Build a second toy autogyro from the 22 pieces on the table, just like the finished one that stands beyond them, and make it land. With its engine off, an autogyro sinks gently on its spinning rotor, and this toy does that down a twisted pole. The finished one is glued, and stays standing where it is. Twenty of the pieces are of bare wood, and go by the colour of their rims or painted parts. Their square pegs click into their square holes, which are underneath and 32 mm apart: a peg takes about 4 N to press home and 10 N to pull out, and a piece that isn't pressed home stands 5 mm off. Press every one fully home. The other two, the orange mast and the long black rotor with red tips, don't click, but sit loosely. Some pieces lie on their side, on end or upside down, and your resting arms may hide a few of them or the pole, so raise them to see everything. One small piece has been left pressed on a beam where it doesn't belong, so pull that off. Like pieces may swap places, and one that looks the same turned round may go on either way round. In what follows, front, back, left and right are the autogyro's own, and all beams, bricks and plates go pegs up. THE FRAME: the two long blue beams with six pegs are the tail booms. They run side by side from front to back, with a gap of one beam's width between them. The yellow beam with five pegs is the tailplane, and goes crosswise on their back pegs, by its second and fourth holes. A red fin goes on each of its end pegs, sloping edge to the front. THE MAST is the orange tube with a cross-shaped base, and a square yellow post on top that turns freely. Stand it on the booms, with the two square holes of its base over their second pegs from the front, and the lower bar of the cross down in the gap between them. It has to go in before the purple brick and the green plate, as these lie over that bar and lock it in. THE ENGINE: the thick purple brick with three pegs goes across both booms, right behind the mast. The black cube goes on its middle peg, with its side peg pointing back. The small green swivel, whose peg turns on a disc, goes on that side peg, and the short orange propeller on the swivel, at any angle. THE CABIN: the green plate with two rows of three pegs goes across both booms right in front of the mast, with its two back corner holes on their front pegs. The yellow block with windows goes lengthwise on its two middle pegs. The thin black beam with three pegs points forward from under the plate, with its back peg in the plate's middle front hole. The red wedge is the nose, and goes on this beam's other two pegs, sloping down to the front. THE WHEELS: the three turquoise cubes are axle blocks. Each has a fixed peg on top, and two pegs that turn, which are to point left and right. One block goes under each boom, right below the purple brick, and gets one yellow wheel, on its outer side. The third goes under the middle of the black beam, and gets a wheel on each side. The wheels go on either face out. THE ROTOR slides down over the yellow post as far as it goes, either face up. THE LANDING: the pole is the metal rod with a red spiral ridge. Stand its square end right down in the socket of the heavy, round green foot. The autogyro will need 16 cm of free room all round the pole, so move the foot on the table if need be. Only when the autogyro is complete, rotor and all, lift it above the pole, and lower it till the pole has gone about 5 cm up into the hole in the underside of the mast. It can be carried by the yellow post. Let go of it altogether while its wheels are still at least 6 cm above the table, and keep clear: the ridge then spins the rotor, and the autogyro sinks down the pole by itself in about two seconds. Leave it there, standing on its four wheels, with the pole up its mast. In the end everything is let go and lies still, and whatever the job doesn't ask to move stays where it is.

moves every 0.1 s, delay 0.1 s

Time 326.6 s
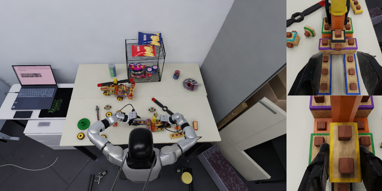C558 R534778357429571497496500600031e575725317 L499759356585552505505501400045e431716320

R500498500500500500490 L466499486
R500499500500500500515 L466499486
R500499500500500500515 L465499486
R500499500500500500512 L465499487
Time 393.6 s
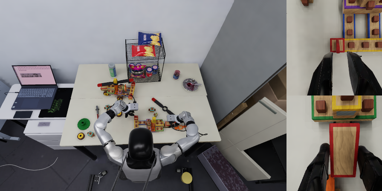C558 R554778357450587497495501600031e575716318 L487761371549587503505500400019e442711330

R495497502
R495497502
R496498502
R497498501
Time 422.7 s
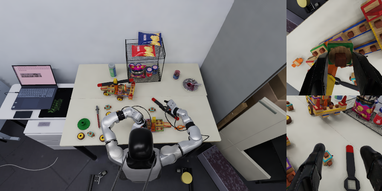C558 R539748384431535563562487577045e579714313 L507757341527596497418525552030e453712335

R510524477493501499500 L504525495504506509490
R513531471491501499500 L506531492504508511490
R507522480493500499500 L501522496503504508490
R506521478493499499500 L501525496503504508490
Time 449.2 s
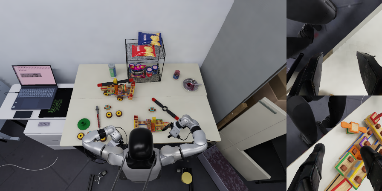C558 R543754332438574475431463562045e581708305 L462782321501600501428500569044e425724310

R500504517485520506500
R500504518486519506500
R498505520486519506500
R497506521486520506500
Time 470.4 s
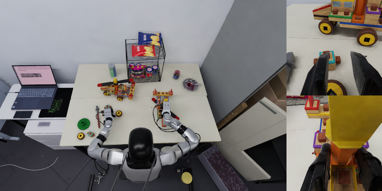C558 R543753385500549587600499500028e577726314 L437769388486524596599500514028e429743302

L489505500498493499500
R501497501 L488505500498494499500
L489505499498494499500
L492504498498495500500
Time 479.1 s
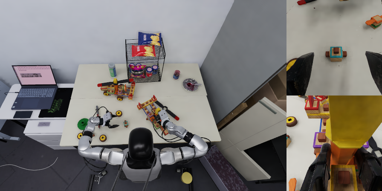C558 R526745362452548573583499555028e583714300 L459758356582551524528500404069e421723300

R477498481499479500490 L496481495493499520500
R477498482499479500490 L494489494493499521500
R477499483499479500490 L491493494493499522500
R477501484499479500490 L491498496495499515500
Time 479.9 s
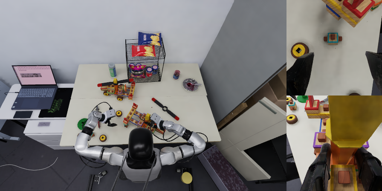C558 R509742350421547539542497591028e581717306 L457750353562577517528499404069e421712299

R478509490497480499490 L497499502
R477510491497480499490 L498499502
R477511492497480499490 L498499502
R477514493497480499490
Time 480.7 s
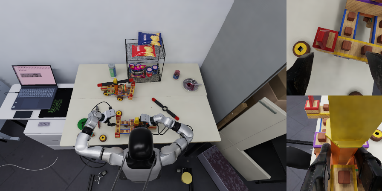C558 R491748345413548494492498600028e569726323 L456750354561577518528500404069e421712299

R488513501498490499490
R490511501498492500490
R490510500498493501490
R491508499498494501490
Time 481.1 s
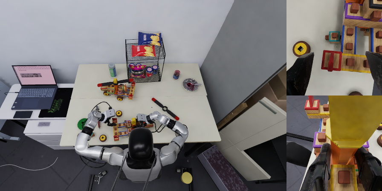C558 R487753346415549483480498598028e563729327 L456750354561577518528500404069e421712299

R492506499498495501490
R493505499499495501490
R492505499498495501490
R492505498498495501490
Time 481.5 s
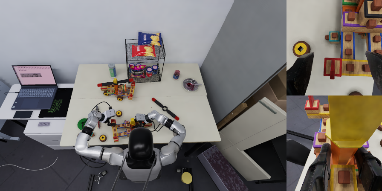C558 R485755347416549479475498597028e560730329 L456750354561577518528500404069e421712299

R494502497498496501490
R496500497
R497499497
R496498496
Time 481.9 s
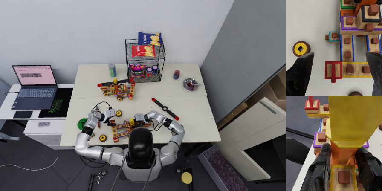C558 R484757347416550477472498596028e558731329 L456750354561577518528500404069e421712299

R497498496
R497498495
R497498496
R498498497
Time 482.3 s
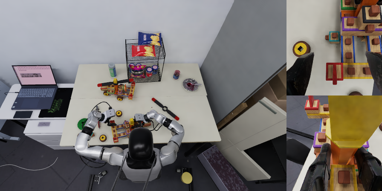C558 R483757346416549475471499596028e558731330 L456750354561577518528500404069e421712299

R499499499
hold
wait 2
R498502507500500499490
R496504513501501498490
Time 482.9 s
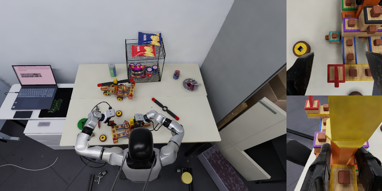C558 R483756346416548474471500596028e558731330 L456750354561577518528500404069e421712299

R495506516501501497490
R499506513501501497490
R500505510501501497490
R500504509
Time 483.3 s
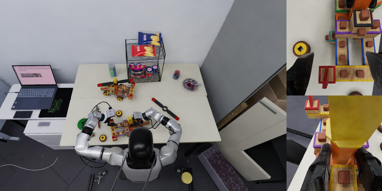C558 R481757350417550475471500596028e554731332 L456750354561577518528500404069e421712299

R498504509
R499504508501500498490
R499503508
R500504506
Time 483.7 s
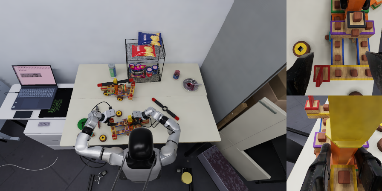C558 R480758353418551475471500596028e552730333 L456750354561577518528500404069e421712299

R500505505
R501504503
R501504502
R501503501
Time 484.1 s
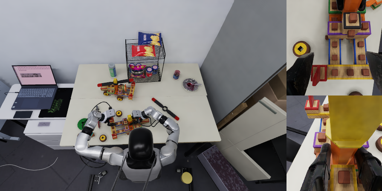C558 R480759354418552475471500596028e551731333 L456750354561577518528500404069e421712299

R501502501
R501502501
R501502501
R501502501
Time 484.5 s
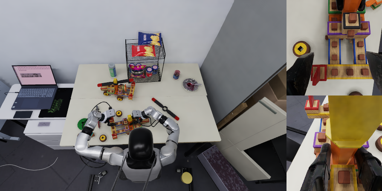C558 R480760354418552475471500596028e551731333 L456750354561577518528500404069e421712299

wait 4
R500501499
R500502499
R500503499
R500502500
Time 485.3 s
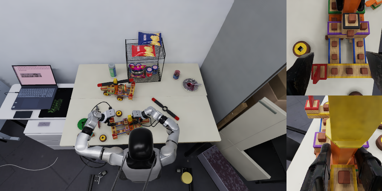C558 R480760354418552476471500596028e551731333 L456750354561577518528500404069e421712299

R500502499
hold
R500502500
R500501500
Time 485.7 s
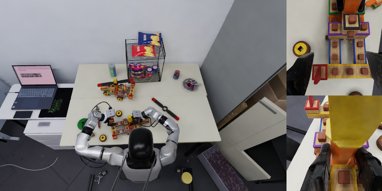C558 R480761354418552475471499596028e551731333 L456750354561577518528500404069e421712299

R499501501
R500501502
R501501503
R502500502
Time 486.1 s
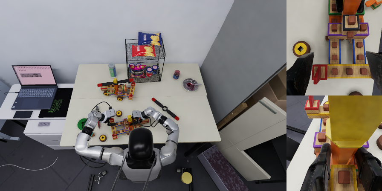C558 R480761354418552475471500596028e550731333 L456750354561577518528500404069e421712299

R502500500
R502500499
R501500498
R500500498
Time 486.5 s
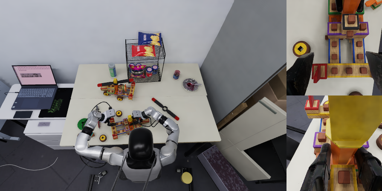C558 R480761354418552475471500596028e550731333 L456750354561577518528500404069e421712299

R499500498
R500502500
R501503501
R501502502
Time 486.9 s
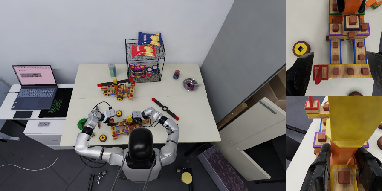C558 R480761354419552475470499596028e551731333 L456750354561577518528500404069e421712299

hold
hold
hold
hold
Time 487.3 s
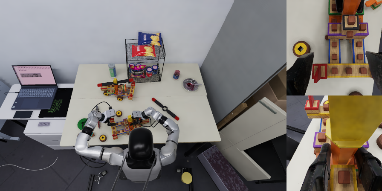C558 R480762354418552476471500596028e550731333 L456750354561577518528500404069e421712299

R500503500498501498490
R500506501497501497490
R500508502497501496490
R501510502496501495490
R502512502496501495490
R503511501497501496490
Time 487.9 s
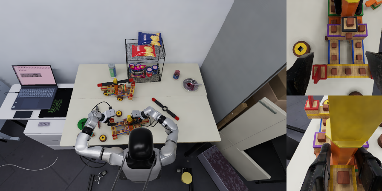C558 R479763355419553474471502596028e549731333 L456750354561577518528500404069e421712299

R504509500498501496490
R504509499498501496490
R504508499498501496490
R504508499498502496490
R504509500498502497490
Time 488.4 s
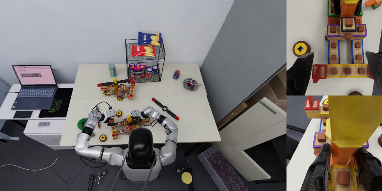C558 R479763355420554474471503596028e548731333 L456750354561577518528500404069e421712299

R504508499498501497490
R503507500498501497490
R503507500498501497490
R503506499498501498490
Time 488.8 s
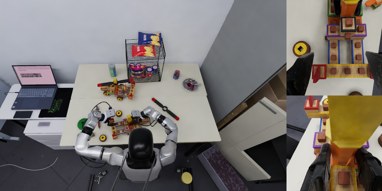C558 R479763355420554474471503596028e548731334 L456750354561577518528500404069e421712299

R502506499
R502506499
R503506500
R502506499
R502506499
R502506499
R502506499
R502506499
R502506499
R502503498500501500490
R502499497502501502490
R501498497502500503490
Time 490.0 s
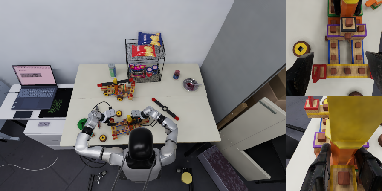C558 R479763355420554474471502596028e548731333 L456750354561577518528500404069e421712299

R501497498502500503490
R502487499
R501477499
R514474503501501500490
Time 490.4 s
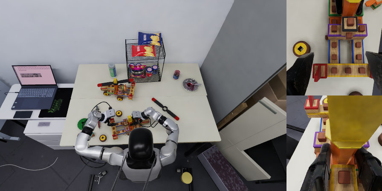C558 R481763354420555476472501596028e551731333 L456750354561577518528500404069e421712299

R525472508502502501490
R531472510503502502490
R530473510502503502490
R530474509502504501490
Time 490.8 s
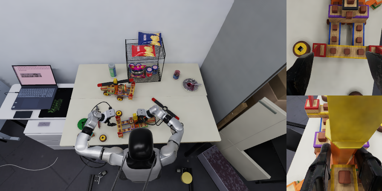C558 R492759357422559479478505597028e557727331 L456750354561577518528500404069e421712299

R531475511503506501490
R518479507503503502490
R518479508503505503490
R524480509503508502490
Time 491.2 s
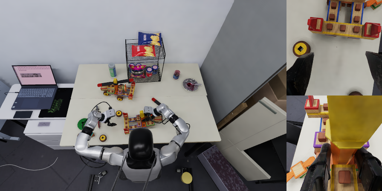C558 R503756360423562485486507599028e564723328 L456750354561577518528500404069e421712299

R533479513503512500490
R533480513503513501490 L489506496501503505476
R532480512504514501490 L477512492502507511476
R525482511504512502490 L474512492502508512486
